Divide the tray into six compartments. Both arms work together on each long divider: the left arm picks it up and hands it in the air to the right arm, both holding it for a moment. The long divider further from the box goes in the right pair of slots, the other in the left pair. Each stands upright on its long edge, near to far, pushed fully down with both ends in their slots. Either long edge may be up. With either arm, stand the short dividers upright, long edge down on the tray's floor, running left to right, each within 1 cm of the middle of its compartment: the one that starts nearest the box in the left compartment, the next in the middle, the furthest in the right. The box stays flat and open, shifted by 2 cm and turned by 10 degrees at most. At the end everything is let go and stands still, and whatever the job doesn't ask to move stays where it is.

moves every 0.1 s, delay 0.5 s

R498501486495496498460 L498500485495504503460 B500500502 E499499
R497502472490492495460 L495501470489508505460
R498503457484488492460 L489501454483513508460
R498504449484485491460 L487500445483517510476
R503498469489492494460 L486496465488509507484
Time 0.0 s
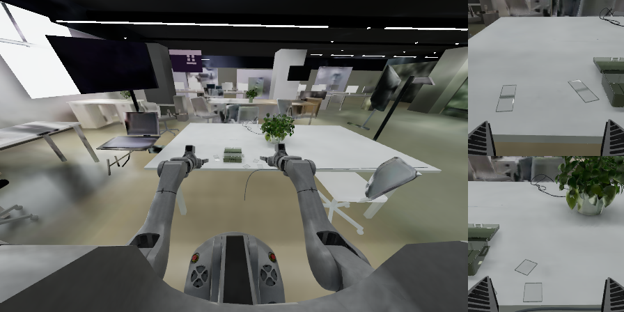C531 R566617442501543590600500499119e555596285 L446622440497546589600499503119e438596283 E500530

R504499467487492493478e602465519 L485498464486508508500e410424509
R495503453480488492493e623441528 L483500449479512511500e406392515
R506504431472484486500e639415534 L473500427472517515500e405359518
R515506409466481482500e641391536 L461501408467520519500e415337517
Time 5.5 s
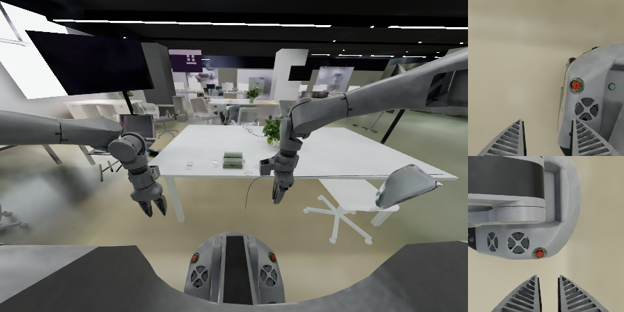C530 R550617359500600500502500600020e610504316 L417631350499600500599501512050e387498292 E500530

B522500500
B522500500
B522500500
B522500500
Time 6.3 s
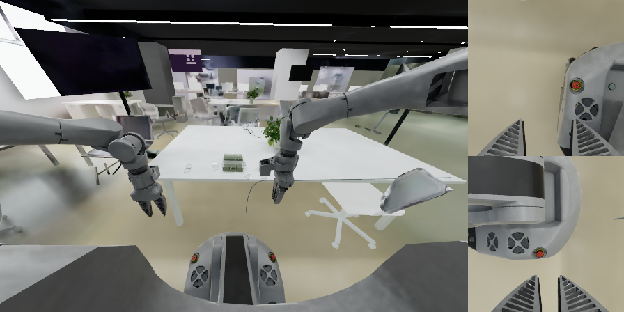C530 R549619357500600500502500600020e609505313 L416632347499600500599501513050e386499288 E500530

B521500500
B521500500
B521500500
B522500500
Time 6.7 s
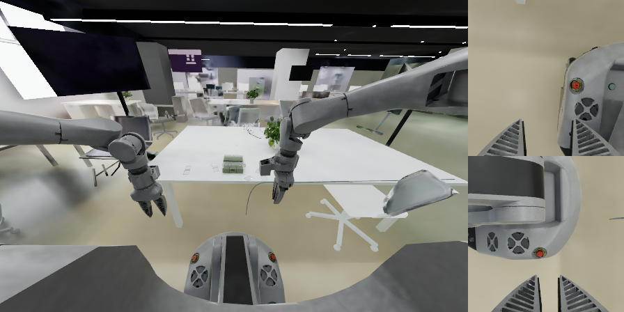C530 R552621352500600500502500600020e612507308 L419635342499600500599501512050e389502284 E500530

B522500500
B522500500
B522500500
B522500500
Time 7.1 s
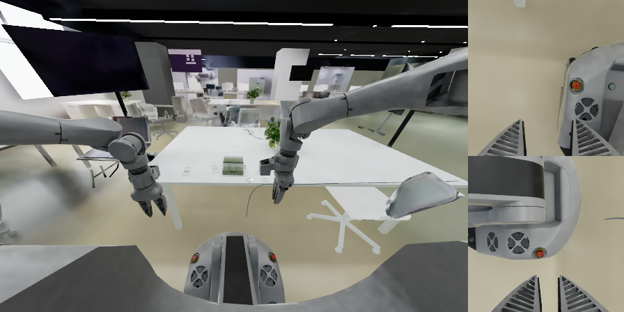C530 R550619357500600500503500600020e609506312 L417633348499600500599501511050e386500290 E500530

B522500500
B522500500
B521500500
B521500500
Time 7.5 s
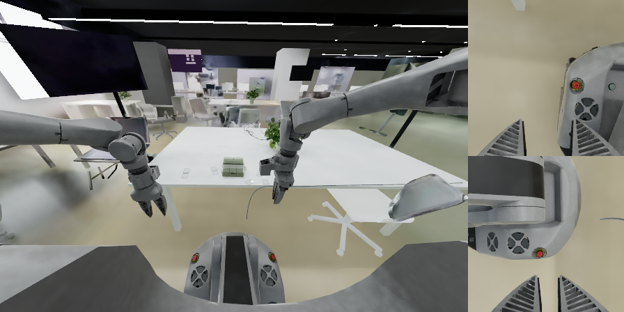C530 R550622356500600500503500600020e608508311 L416635347499600500599501511050e386502290 E500530

B521500500
B521500500
B522500500
B522500500
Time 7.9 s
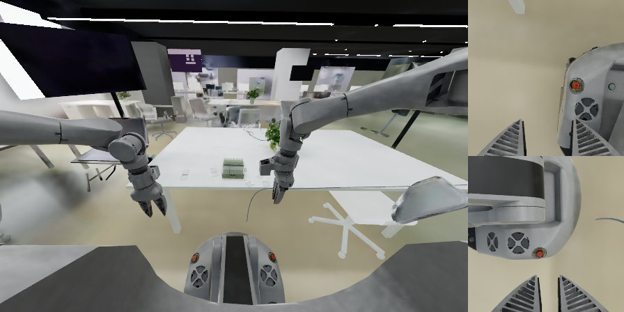C530 R550623358500600500502500600020e609510314 L416637348499600500599501512050e387504290 E500530

B522500500
B522500500
B522500500
B522500500
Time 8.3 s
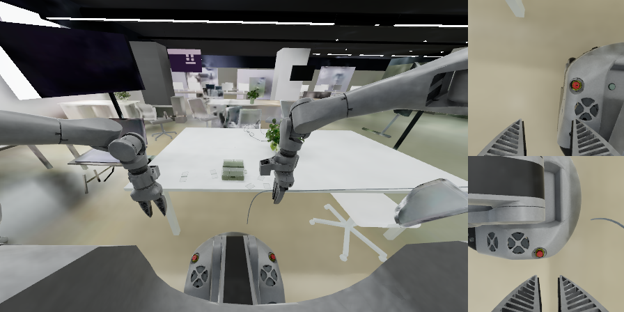C531 R551621356500600500502500600020e610507312 L417634347499600500599501512050e387501288 E500530

B522500500
B521500500
B521500500
B521500500
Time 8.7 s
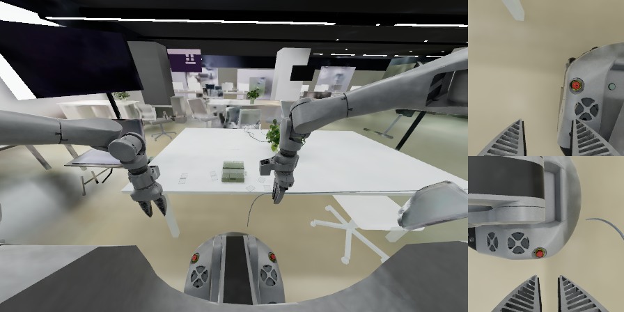C530 R549621361500600500502500600020e608508317 L416635352499600500599501512050e386502294 E500530

B521500500
B522500500
B522500500
B522500500
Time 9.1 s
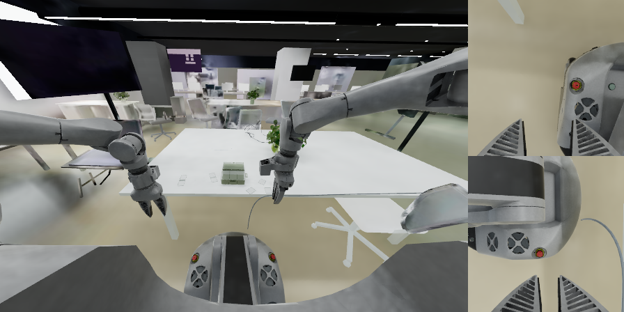C530 R549621356500600500502500600020e608507312 L415634346499600500599501512050e385501288 E500530

B522500500
B522500500
B522500500
B522500500
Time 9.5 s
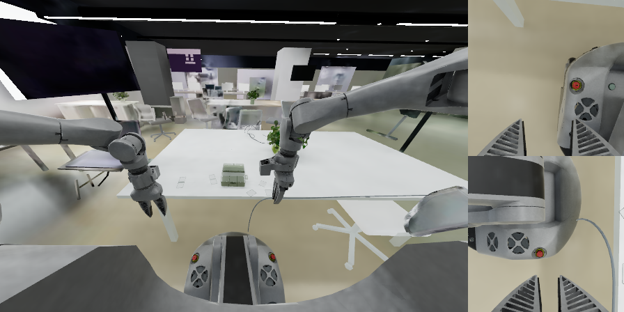C530 R545623358500600500502500600020e604510315 L412637349499600500599501512050e382504290 E500530

B521500500
B521500500
B521500500
B521500500
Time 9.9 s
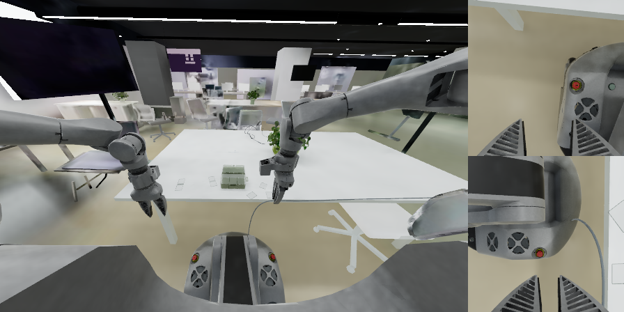C530 R550619360500600500503500600020e609505316 L417632351499600500599501512050e387499293 E500530

B522500500
B522500500
B522500500
B522500500
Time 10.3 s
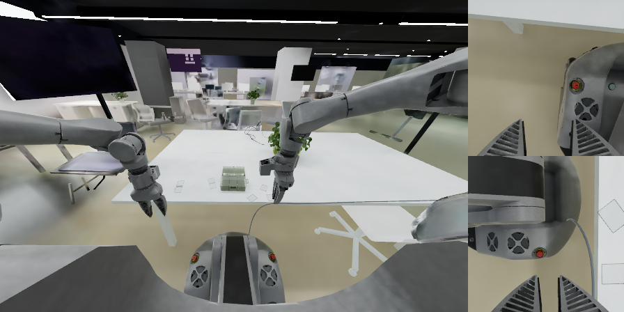C530 R551621358500600500502500600020e610507314 L418634348499600500599501512050e388501290 E500530

B522500500
B522500500
B522500500
B521500500
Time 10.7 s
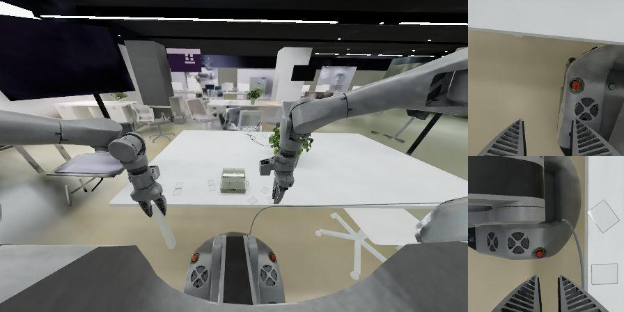C530 R549617360500600500502500600020e608504316 L415631350499600500599501512050e386498292 E500530

B521500500
B521500500
B521500500
B522500500
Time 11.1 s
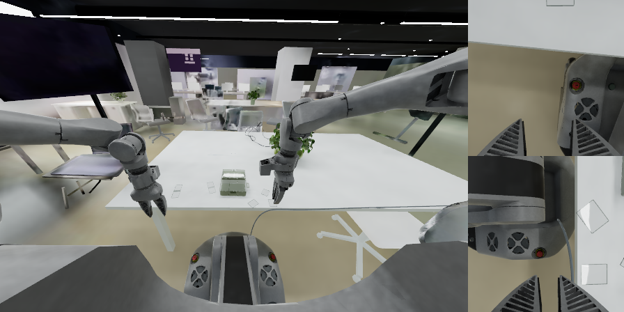C530 R546619355500600500502500600020e605505310 L413632345499600500599501512050e383499287 E500530

B522500500
B522500500
B522500500
B522500500
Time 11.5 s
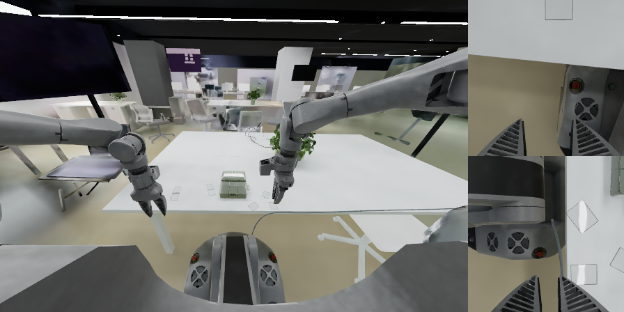C530 R550620354500600500503500600020e609506310 L417633346499600500599501511050e387500288 E500530

B522500500
B521500500
B521500500
B521500500
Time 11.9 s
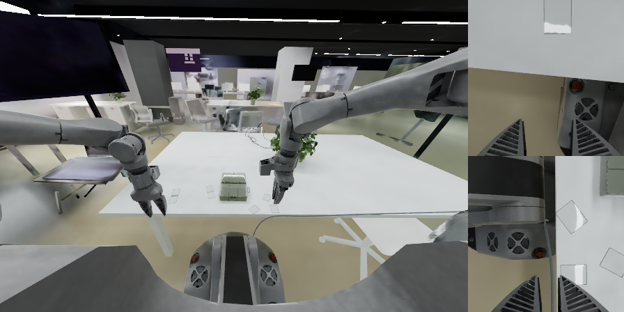C530 R550621357500600500502500600020e609507313 L417634347499600500599501512050e387501289 E500530

B521500500
B522500500
B522500500
B522500500
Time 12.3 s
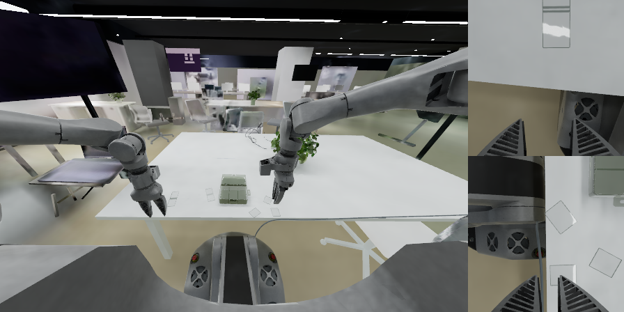C530 R550618356500600500502500600020e609504312 L417631346499600500599501512050e387498288 E500530

B522500500
B522500500
B522500500
B522500501
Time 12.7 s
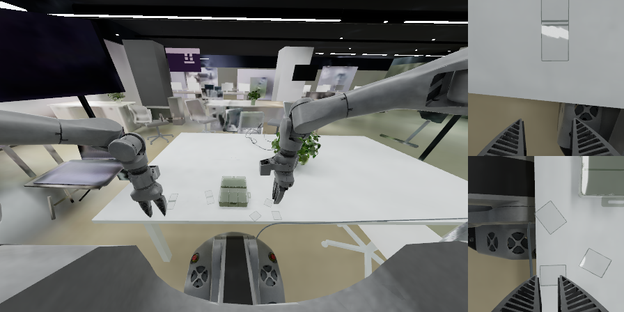C530 R545621355500600500502500600020e604508311 L411635344499600500599501513050e382502286 E500530

B521500500
B521500500
B521500500
B521500500
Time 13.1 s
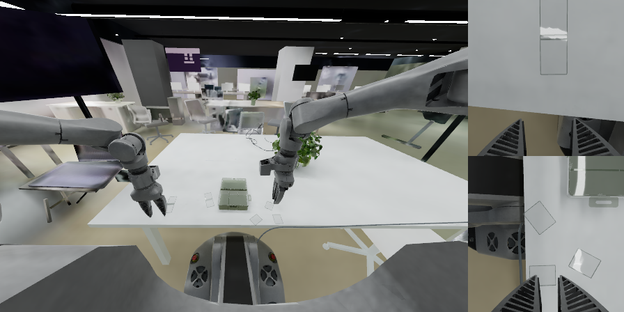C530 R551621354500600500502500600020e610507310 L417634345499600500599501512050e387501287 E500530

B522500500
B522500500
B522500500
B522500500
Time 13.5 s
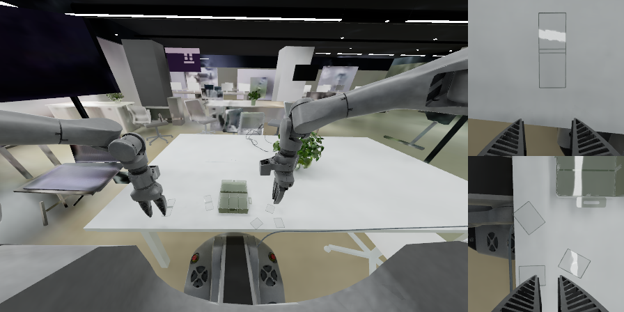C530 R550620357500600500502500600020e609506312 L417634347499600500599501512050e387501289 E500530

B522500500
B522500500
B522500500
B521500500
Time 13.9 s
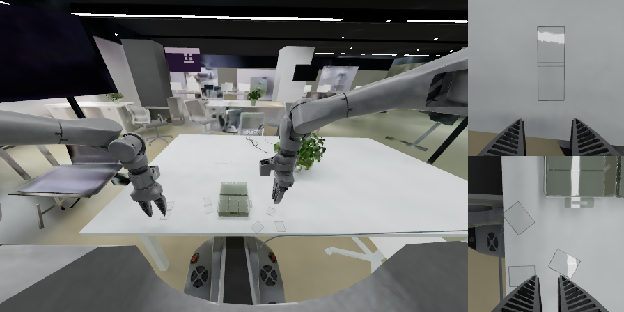C530 R550620355500600500502500600020e609507311 L416634345499600500599501512050e386501287 E500530

B516500500
B511500500
B507500500
hold
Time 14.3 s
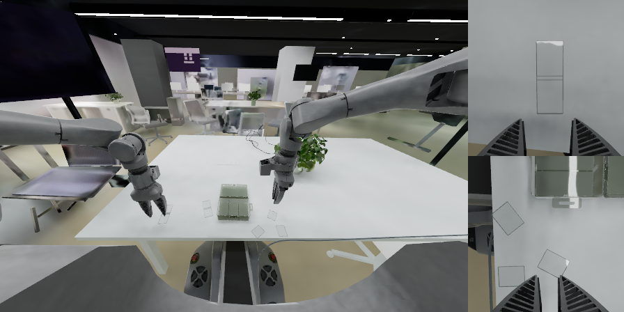C531 R549622355500600500501500600020e608508311 L416635344499600500599501513050e386502285 E500530

hold
hold
hold
L500511501
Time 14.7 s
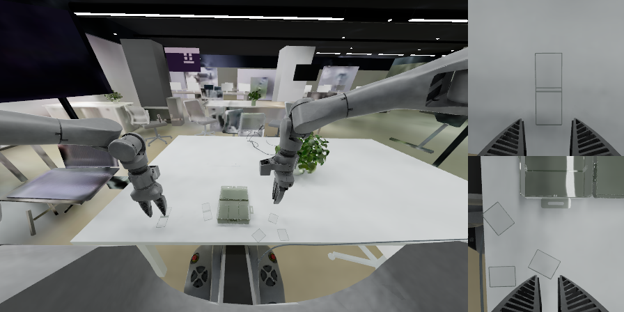C531 R545618355500600500502500600020e604505311 L411632345499600500599501513050e382499287 E500530

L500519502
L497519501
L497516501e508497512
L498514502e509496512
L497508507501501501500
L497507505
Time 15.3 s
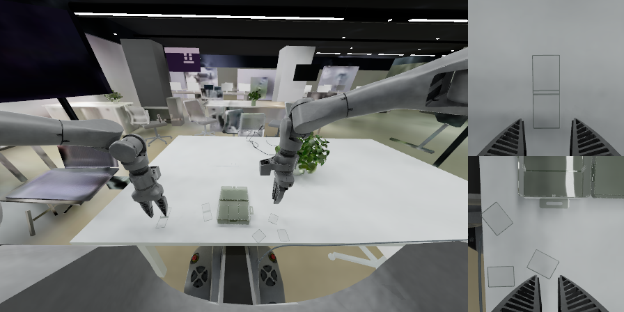C531 R545618355500600500502500600020e604505311 L412634345500600500599500512050e382499288 E500530

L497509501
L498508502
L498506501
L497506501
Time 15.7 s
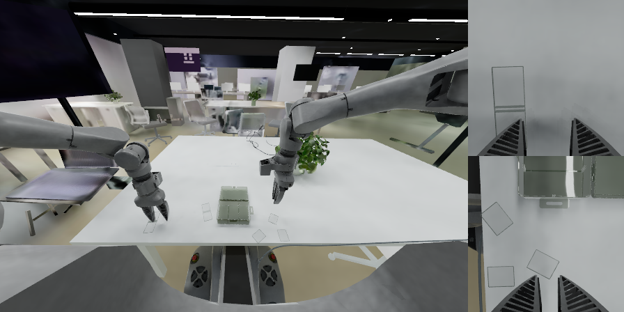C531 R545618355500600500502500600020e604505311 L412641345500600500599500512050e385500292 E500530

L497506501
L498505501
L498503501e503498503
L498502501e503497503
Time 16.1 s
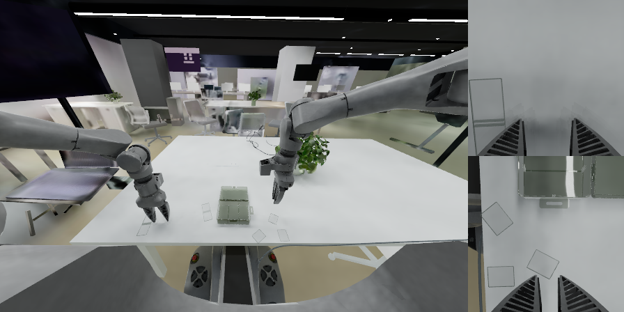C531 R545618355500600500502500600020e604505311 L412643346500600500599500512050e386500294 E500530

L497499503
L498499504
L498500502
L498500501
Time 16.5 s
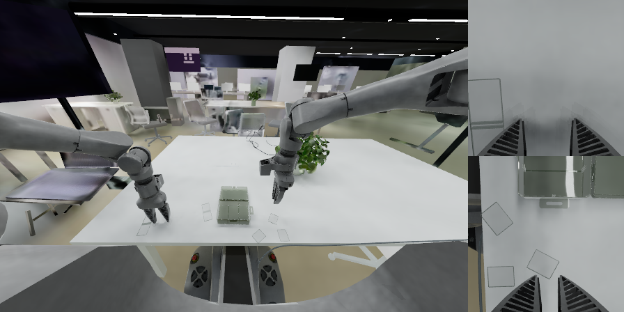C531 R545618355500600500502500600020e604505311 L412645345500600499599500512050e386501294 E500530

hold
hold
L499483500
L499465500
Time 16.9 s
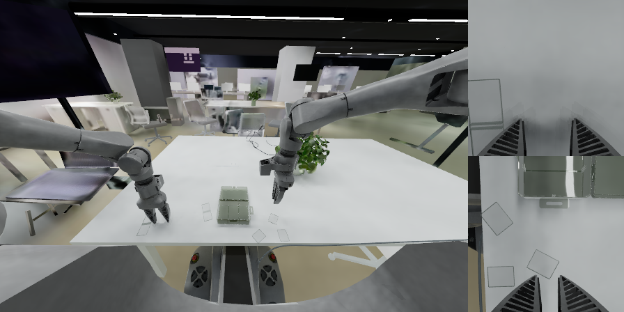C531 R545618355500600500502500600020e604505311 L412645346500600500599500512050e387500295 E500530

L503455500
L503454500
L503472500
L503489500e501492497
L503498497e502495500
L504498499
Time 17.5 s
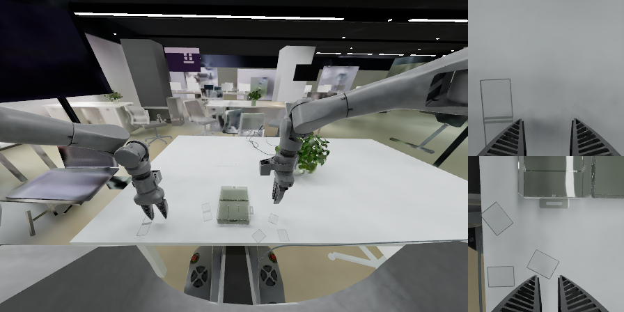C531 R545618355500600500502500600020e604505311 L410637346499600500599501512050e386497292 E500530

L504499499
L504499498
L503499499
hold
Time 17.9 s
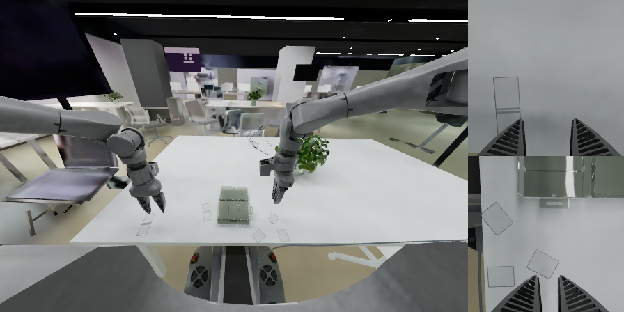C531 R545618355500600500502500600020e604505311 L410628346499600500599501512050e385493288 E500530

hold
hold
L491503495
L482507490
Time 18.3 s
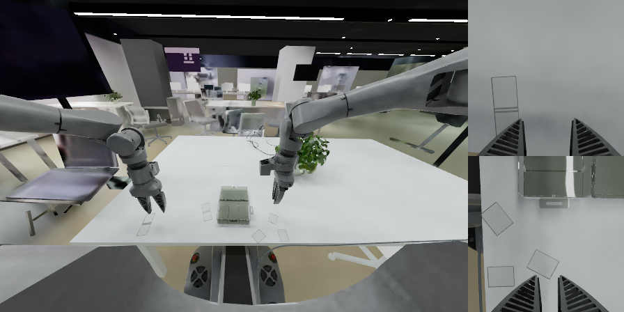C531 R545618355500600500502500600020e604505311 L411628346499600500599501512050e385493288 E500530

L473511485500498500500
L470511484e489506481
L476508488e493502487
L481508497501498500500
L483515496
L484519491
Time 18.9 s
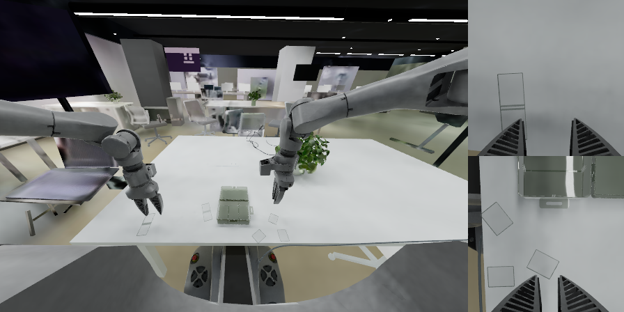C531 R545618355500600500502500600020e604505311 L407630344499600500599501512050e383494286 E500530

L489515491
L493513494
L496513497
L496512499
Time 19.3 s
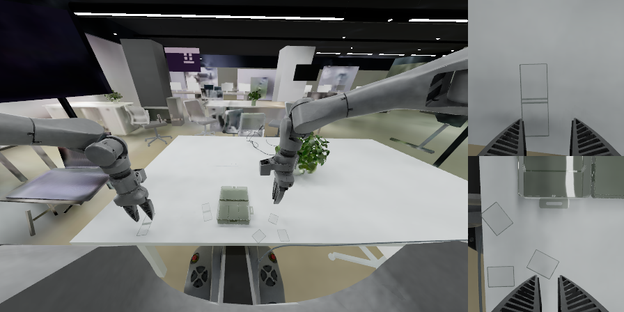C531 R545618355500600500502500600020e604505311 L399634340500600500599500515050e380496281 E500530

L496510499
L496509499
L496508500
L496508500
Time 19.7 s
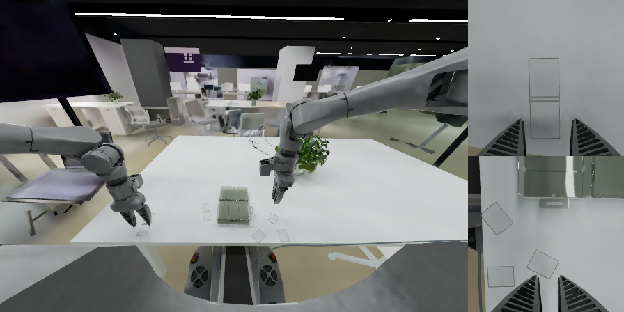C531 R545618355500600500502500600020e604505311 L396639338500600500599500515050e379499280 E500530

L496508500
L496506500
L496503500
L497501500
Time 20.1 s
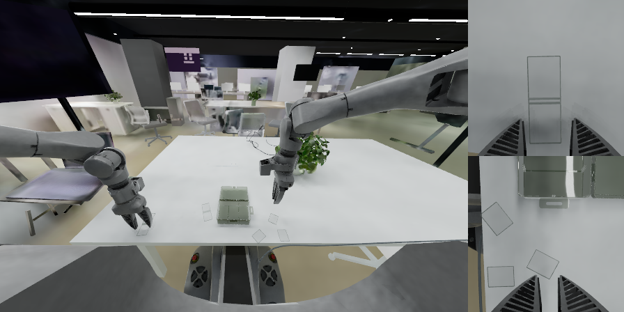C531 R545618355500600500502500600020e604505311 L396643337500600500599500515050e380500282 E500530

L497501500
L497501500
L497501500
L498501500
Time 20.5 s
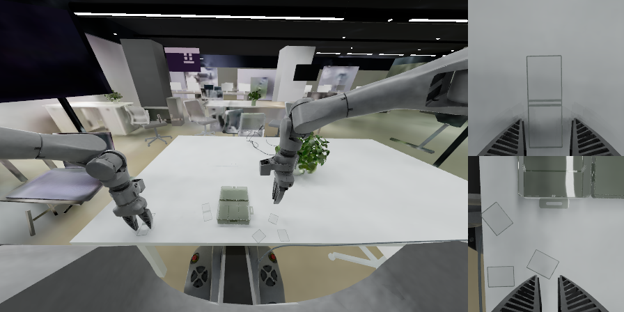C531 R545618355500600500502500600020e604505311 L396645337500600500599500515050e380501283 E500530

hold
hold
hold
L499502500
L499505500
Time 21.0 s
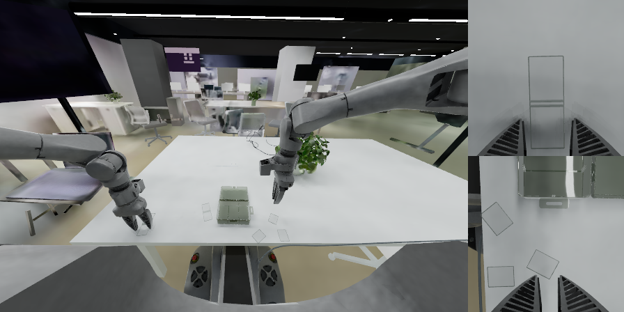C531 R545618355500600500502500600020e604505311 L395645337500600500599500515050e380501283 E500530

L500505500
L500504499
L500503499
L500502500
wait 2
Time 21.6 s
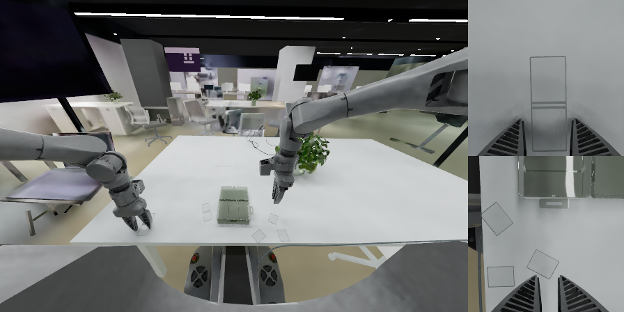C531 R545618355500600500502500600020e604505311 L395646337500600500599500515050e380501284 E500530

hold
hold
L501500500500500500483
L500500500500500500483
